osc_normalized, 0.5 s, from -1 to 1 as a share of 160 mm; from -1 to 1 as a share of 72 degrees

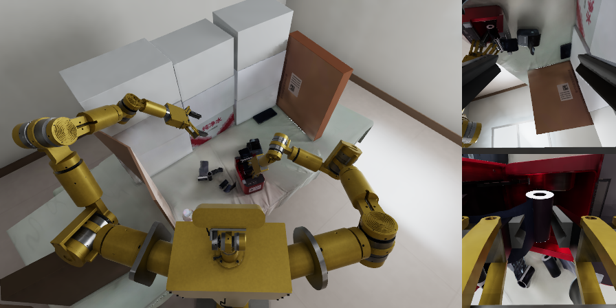R 497 -89 80, 34 23 -91, -87 -29 -39, 28. L 562 139 382, 35 -56 -75, 92 35 17, 90. Camera -193 -15 1255, 56 2 -83, 2 -100 -1

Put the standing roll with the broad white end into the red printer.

[0.011, -0.001, -0.038, -0.016, 0.027, 0.003, 0.49, 0.000, 0.000, 0.000, 0.000, 0.000, 0.000, -1.00]
